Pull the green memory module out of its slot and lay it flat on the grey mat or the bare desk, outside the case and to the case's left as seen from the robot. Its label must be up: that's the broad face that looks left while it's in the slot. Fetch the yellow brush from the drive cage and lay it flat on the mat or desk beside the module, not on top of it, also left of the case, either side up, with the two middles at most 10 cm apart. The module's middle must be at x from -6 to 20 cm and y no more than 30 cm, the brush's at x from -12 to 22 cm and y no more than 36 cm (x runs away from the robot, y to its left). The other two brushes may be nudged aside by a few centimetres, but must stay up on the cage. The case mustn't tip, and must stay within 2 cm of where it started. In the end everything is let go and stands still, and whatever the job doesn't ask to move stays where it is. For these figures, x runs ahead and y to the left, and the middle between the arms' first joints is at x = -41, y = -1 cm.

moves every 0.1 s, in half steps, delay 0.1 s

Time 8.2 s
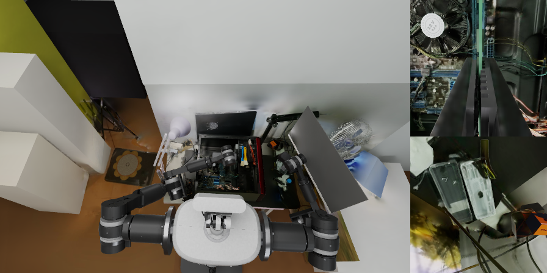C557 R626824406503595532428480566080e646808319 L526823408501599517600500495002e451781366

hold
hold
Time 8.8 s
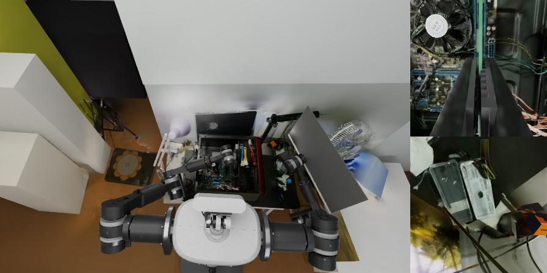C557 R626824406503595532428480566080e646808319 L525821408500599517600501495002e450781367

R472490502498490490460 L405458480498500513499
R445480508497480483472 L388458478498498513499
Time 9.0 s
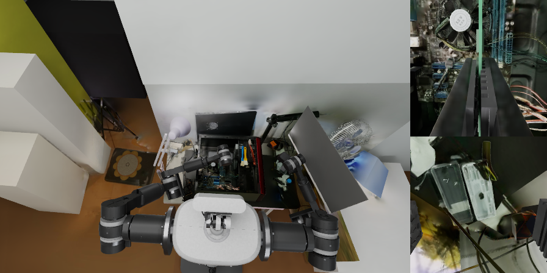C557 R625824405505595531426483565054e646807320 L516817406496599516600505495002e446783368

R420472512496470476490 L378460476498498513499
R411470523496466480495 L371478472497498514499e444538490
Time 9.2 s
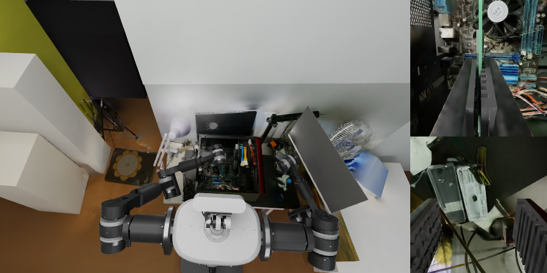C557 R618822406509595529419490558039e643806325 L504813403491598516599510495002e440785369

R407472530495466488500e443482566 L369496471497498516499e443544481
R410472534494468495500e440480564 L370520465495498520499
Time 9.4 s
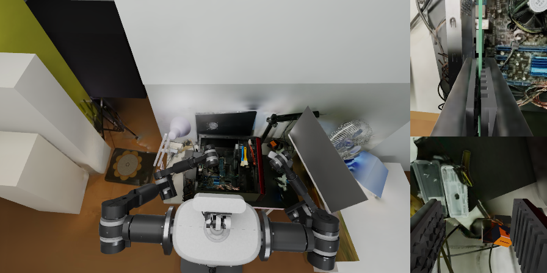C557 R609819408512595529412496547037e639804332 L490810400485598515599516496002e434789368

R407474539494468499500 L370534465495498520499
R410476538494468499500 L375552463496498518499
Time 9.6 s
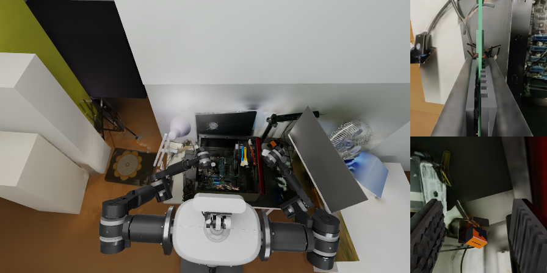C557 R599817411510596528407499536036e633802338 L476812396478597512597523497002e427793366

R411480536493470501500 L383566462495500515499e421560443
R407486530493474501500 L396586458495500515499e425566425
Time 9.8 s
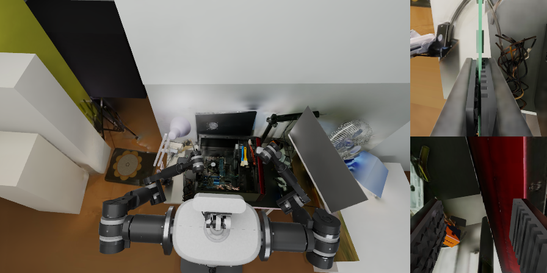C557 R590815415507596526403500525036e628798344 L463818393472595511596529496002e418798362

R406492523493476501500 L414604449495496511499
R414500516493480501500 L433618445495498506499
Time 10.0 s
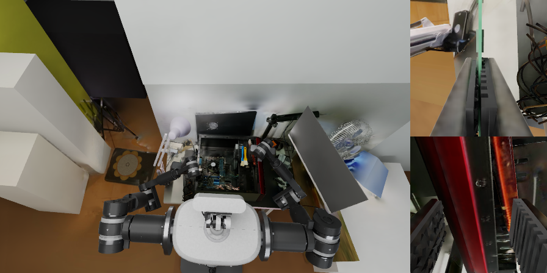C557 R580814418504597523401500515036e622795349 L453827389468594510594533497002e410805354

R423506511496486500500 L447624449497500505499e439556401
R450516507498492499500 L457618456504504504499e450552393
